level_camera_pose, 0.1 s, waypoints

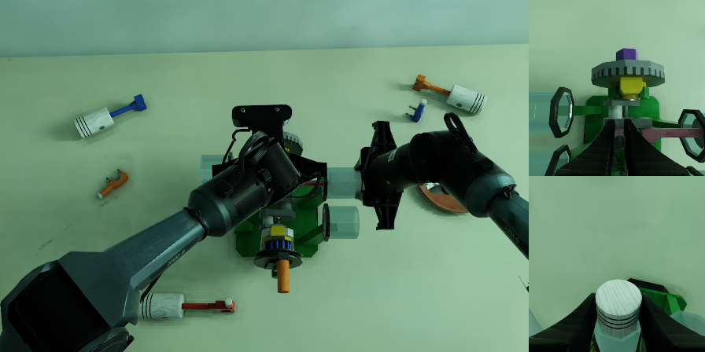R 155 733 347, -25 93 27, -1 28 -96, 40. L 1 697 354, 1 89 46, 100 -1 1, 10. Camera 855, -1 90 44, 100 1 0
R539683337475593527499528404040 L500674338501589546600499501010

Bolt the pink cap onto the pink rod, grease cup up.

R539683337475593527500528404000 L501674338502588547600498500000
